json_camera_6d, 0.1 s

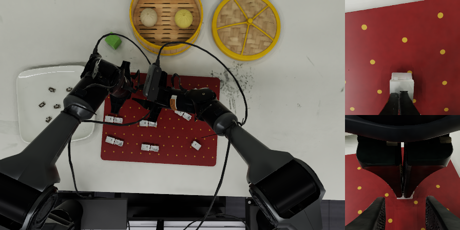R -102 -63 658, -84 -17 52, 23 -97 5, 30. L -141 -70 670, 0 6 100, 22 -97 6, 0. Camera 696, 1 -5 -100
{"right": {"position": [-0.102, -0.063, 0.658], "rotation": [-0.497, -0.158, -0.853, 0.226, -0.973, 0.048], "gripper": 0.030}, "left": {"position": [-0.141, -0.070, 0.670], "rotation": [-0.976, -0.217, 0.011, 0.217, -0.975, 0.056], "gripper": 0.000}}

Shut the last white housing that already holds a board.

{"right": {"position": [-0.088, -0.064, 0.651], "rotation": [-0.494, -0.172, -0.852, 0.252, -0.967, 0.048], "gripper": 0.030}, "left": {"position": [-0.140, -0.075, 0.649], "rotation": [-0.975, -0.220, 0.023, 0.220, -0.975, 0.001], "gripper": 0.000}}
